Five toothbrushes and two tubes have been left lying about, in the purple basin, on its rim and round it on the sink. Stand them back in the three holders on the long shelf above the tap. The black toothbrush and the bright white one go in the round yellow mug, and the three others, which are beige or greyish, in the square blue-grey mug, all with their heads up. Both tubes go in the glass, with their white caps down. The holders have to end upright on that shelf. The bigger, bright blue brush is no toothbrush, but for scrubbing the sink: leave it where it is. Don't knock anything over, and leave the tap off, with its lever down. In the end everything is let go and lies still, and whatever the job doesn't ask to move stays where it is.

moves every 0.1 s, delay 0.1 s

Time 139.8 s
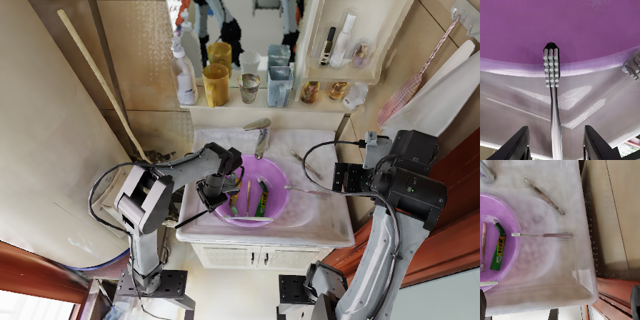C555 R567630333507578562599501488098 L466700341479597488553501415039

L494513497
L494509498
L494507499
L495507499
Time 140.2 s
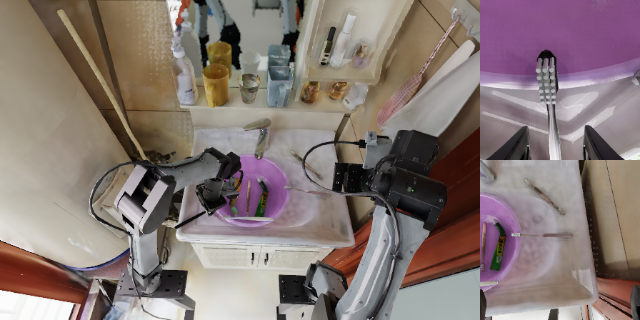C555 R567630333507578562599501488098 L466704340480597488553501415039

L495508499
L494508499
L494508499
L494508500
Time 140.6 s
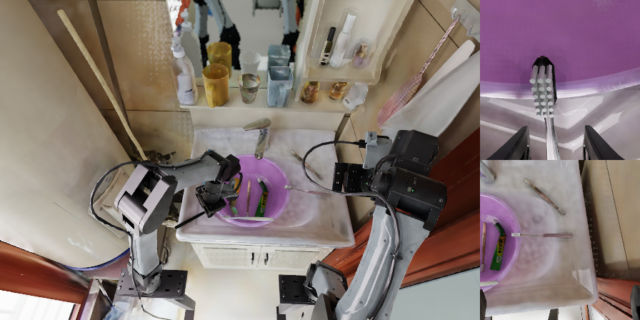C555 R567630333507578562599501488098 L465707340480597489553501415039

L494505500
L495502501
L495501501
L496500502
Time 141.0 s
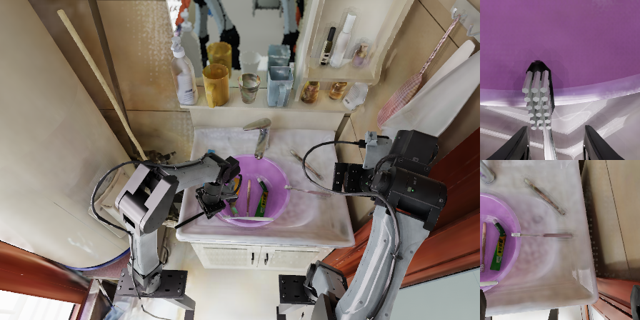C555 R567630333507578562599501488098 L465709339480597489552501415039

L496500502
L496500501
L497500501
L498500500
hold
